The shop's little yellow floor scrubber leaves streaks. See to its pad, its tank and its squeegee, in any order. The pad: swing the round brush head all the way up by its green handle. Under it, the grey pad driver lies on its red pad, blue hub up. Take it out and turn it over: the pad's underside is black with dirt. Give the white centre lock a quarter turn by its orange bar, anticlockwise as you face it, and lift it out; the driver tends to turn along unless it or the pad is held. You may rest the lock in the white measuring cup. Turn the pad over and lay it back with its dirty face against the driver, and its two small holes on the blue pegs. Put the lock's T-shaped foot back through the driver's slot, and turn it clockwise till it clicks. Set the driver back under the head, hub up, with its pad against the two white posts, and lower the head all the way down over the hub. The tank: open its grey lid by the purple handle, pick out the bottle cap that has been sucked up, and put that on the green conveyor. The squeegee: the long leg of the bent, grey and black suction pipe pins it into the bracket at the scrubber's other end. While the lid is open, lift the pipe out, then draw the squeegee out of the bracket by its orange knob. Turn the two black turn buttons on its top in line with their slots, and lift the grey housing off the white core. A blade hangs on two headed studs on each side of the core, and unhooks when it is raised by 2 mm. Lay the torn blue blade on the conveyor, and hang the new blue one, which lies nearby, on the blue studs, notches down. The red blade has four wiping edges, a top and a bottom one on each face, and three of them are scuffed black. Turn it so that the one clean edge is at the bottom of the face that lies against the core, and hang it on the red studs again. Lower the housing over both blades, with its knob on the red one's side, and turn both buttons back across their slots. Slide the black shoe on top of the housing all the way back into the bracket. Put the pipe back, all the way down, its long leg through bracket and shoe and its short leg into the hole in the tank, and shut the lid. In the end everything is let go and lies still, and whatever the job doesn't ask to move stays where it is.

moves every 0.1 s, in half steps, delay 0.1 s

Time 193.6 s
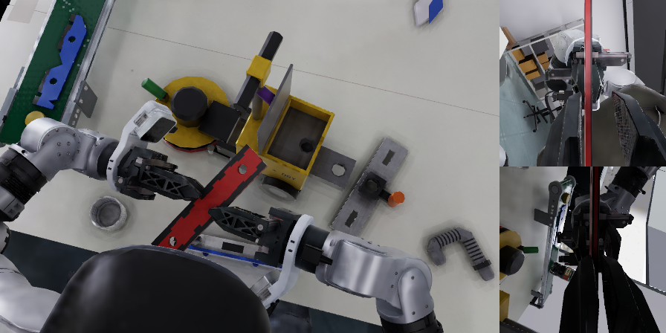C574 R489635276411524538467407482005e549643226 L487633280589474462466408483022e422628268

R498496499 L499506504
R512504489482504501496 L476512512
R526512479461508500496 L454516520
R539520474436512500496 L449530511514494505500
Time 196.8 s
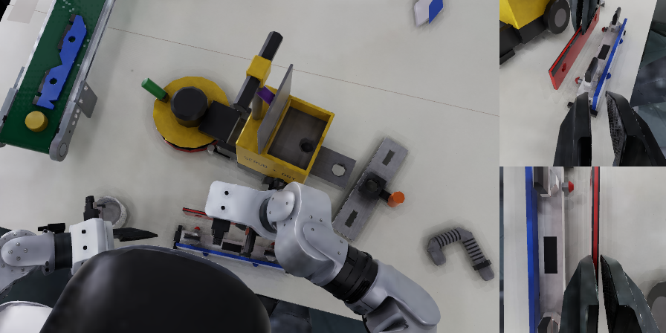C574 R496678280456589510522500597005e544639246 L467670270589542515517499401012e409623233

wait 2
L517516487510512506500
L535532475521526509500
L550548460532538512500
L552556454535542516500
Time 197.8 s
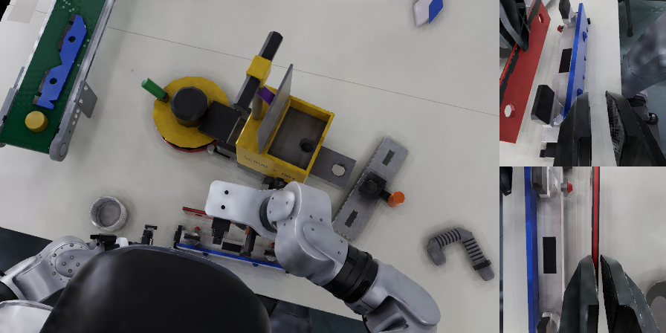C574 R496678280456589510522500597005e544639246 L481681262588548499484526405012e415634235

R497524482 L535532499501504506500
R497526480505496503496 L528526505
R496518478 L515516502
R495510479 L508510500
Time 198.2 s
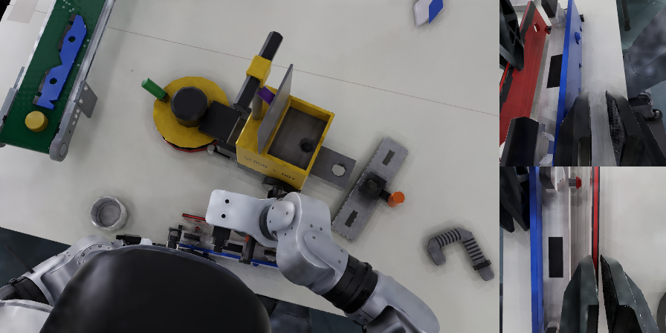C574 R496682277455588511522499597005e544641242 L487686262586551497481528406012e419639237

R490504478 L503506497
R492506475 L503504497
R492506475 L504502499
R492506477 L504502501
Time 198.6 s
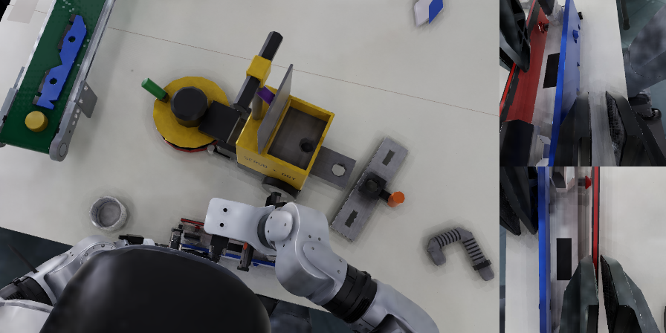C574 R495682276455588514523496597005e544642240 L487686262586551496480527406011e419639237

R493508479494496501496
R491506482496496501496
R491508480494496501496
R491508480494496501496
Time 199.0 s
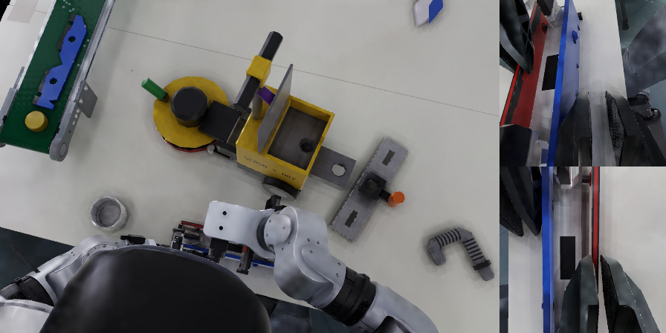C574 R495683275456589513522497597005e544642240 L488686262586551497480527406011e420639237

R492504484
R494502483
R496500483
R496500483
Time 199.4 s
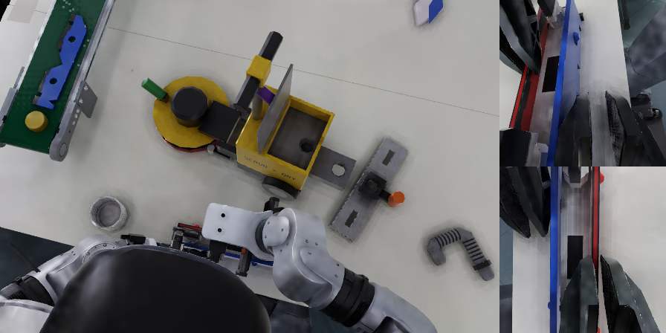C574 R494683274456589513522497597005e544643240 L488686262586551497480527406011e420639237

R496502483
R493506481
R493506481
R496506483
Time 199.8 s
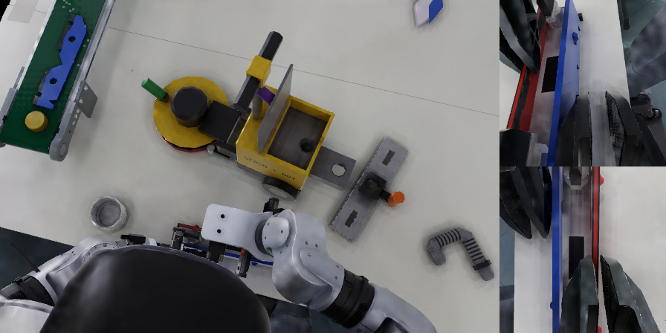C574 R494683274456588514523496597005e544643240 L488686262586551497480527406011e420639237

R496504483496496501496
R496504483496496501496
R493504481497496503496
R494504483494496501496
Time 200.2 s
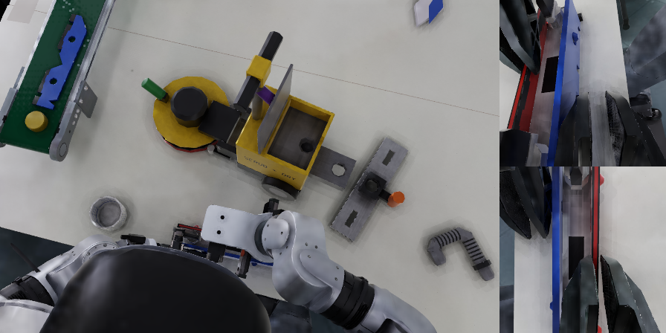C574 R494683274456588514523495597005e544643239 L488686262586551496480527406011e420639237

R497504486494496501496
R497502488494496501496
R498502490
R496502491 L499500504
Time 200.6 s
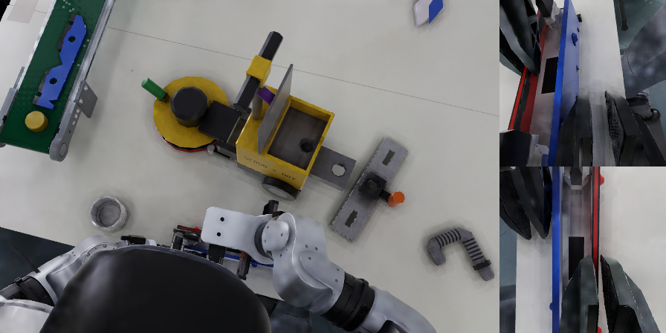C574 R494683273455588514522496597005e544643239 L488686261586551496479527406010e420639237

R496502493 L499500504
R501504496 L499500504
R506504499496500501496 L499500504
R503502497 L499500504
R503502497 L499500504
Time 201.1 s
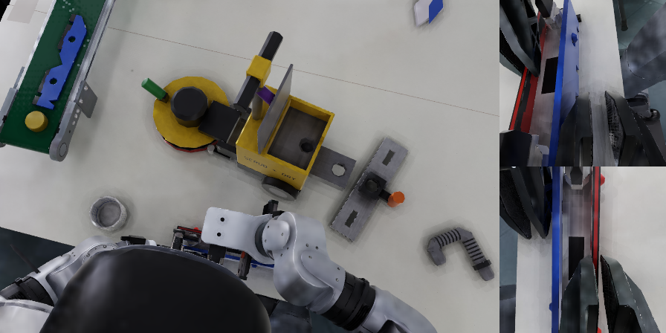C574 R494683273455588513521496598005e544643239 L488686261586551495479527406010e419639237

R503502497498502500514 L483492498
R503502497498502500508 L468484490
R516480498504506501505 L449466493501498498500
R532458502511510503500 L440448493500500492500
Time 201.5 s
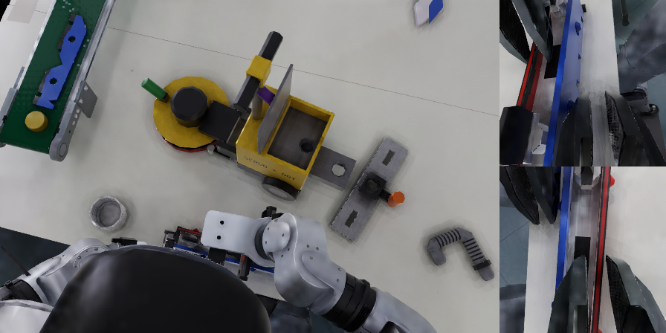C574 R494683271453588509520500598013e545643237 L484686261585553497480527406010e417636236

R537446499532524519500 L431424530491482482506
R537448499549536531500 L430404564483466473506
R550446502563552537500 L438400603476458469511
R564434517573562537500 L442408627474460470508
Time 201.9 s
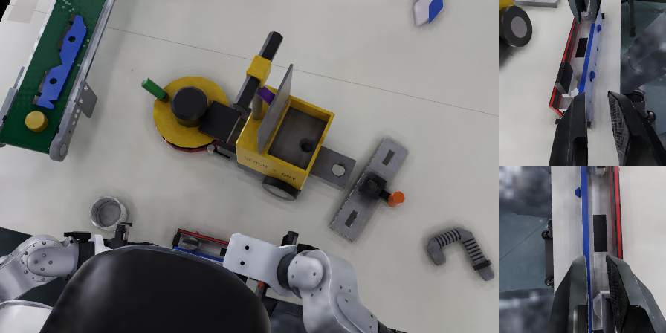C574 R499678264445580525534495594013e549641219 L471674266589546504494521402017e411627237

R595436523562576532507 L450422643474464470511
R619440529551582530507 L451434647474466472507
R639458535526588528508 L454452634479468476505
R650472536507592529505 L452466618484470479500
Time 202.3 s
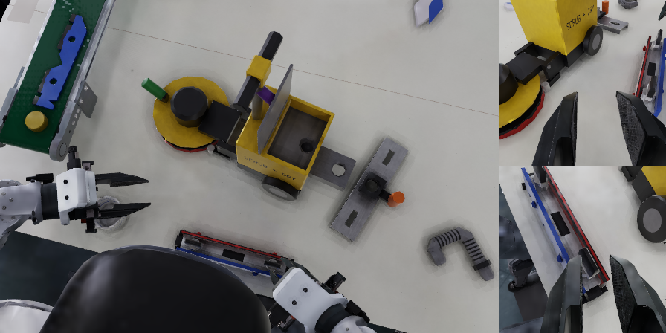C574 R515670264453553571577485562020e543631190 L463661293593530519519504402029e410625245

R649490542489592530506 L467482571491480488500
R644506539477592531500 L479490532497490495500
R631520543470592526505 L489492507
R619526546466594521500 L491490506
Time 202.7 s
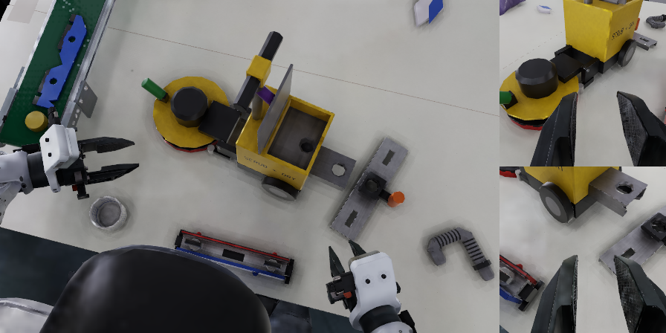C574 R538669273485553583599506514027e539635192 L460659301593526526527498404030e412627249

R599530547461592510500 L493492506
R585536542455592503500 L493492506
R564534531455578493500 L495494505
R552538518453568487500 L497494503
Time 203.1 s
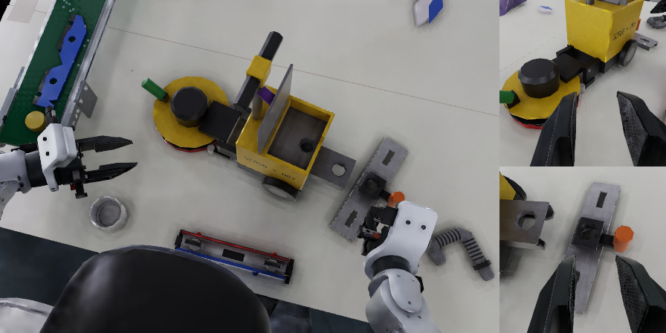C574 R550670284518565574593512466028e536647208 L459659301593526526528498404030e412627249

R536532495464542489500 L499496502
R527520485477522491500
R524512481487510491500
R513504493495504495500
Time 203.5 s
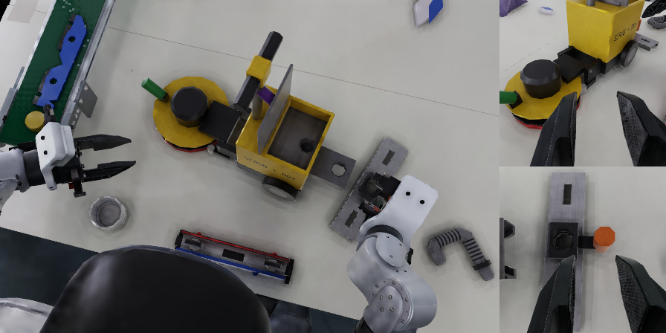C574 R554674286535575557584503445028e530651224 L459659301593526526528499404030e412627249

R511502495497504495500
R511500495497504495500
R509500496497504495500
R506500499
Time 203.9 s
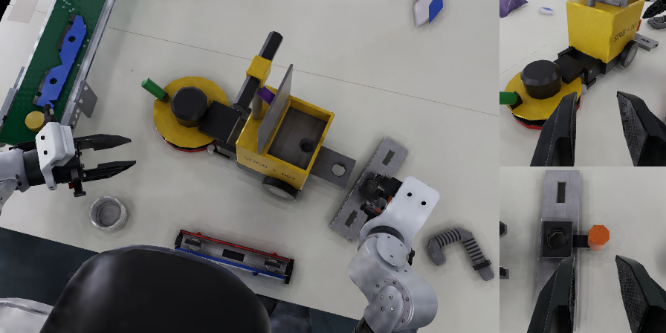C574 R555675285537575555583500444028e530651224 L459658301593526526528499404030e412627249

hold
hold
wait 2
R508512508
R515524517
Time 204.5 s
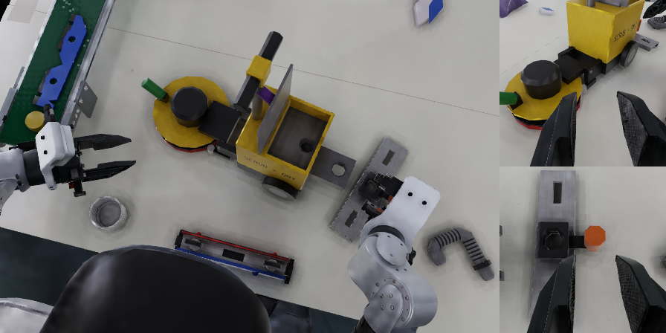C574 R556675285538575554583499444028e530651224 L459658301593526526528499404030e412627249

R516528521
R510520514
R507514513
R507512513
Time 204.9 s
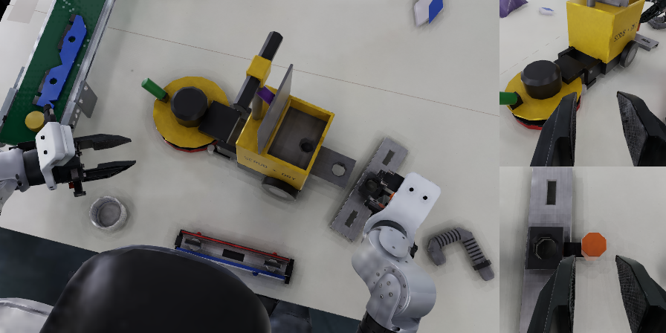C574 R558679287538575554583498444028e533651224 L459658301593526526528499404030e412627249

R508512515
R507508511
R506506509
R506508509
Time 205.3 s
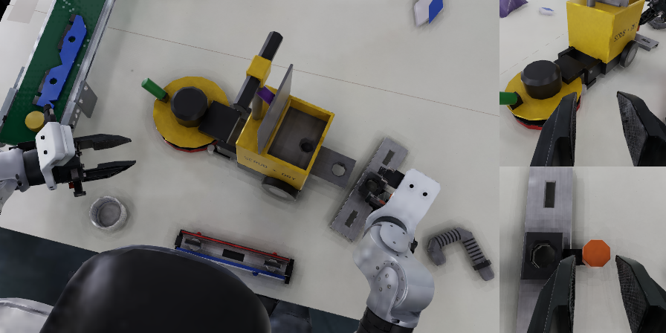C574 R559682289538576554583499444028e534650224 L459658301593526526528499404030e412627249

R509508512
R509508510
R506504507
R503500503
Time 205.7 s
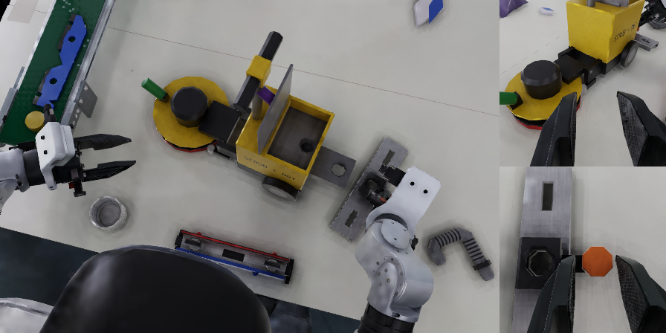C574 R560683290538576554583499444028e534650225 L459658301593526526528499404030e412627249

R503496503500502500480
R503496503500502500480
R502498501500502500488
R502498500502502501490
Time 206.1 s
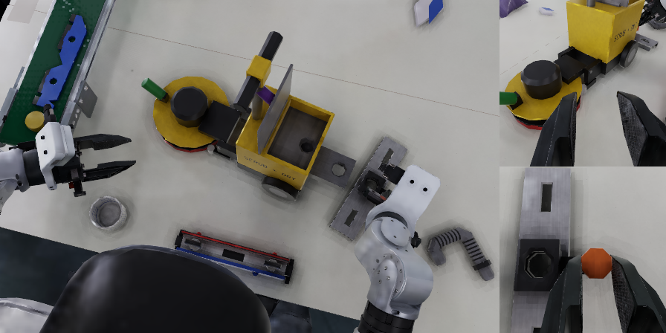C574 R560683291538576554583498444019e535650225 L459658301593526526528499404030e412627249

R502498500502502501490
R502498500500502502490
hold
hold
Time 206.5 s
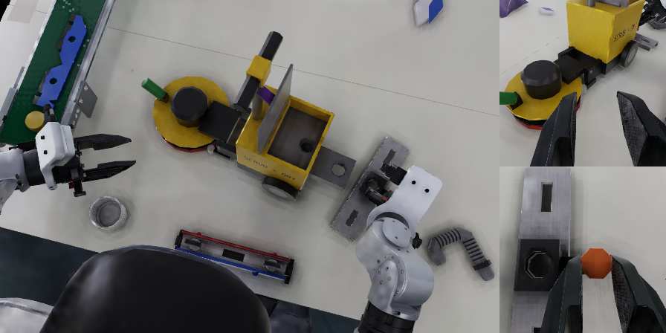C574 R560683291538576553582499443019e534650225 L459658301593526526528499404030e412627249

hold
hold
hold
hold
hold
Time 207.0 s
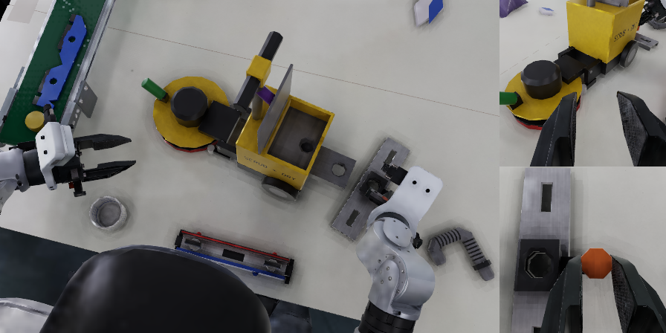C574 R560683291538576553582499443019e535650225 L459658301593526526528499404030e412627249

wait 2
R498474500502498500490
R500448498
R505432470510478506490
R511432437516458513490
R502432413519436518490
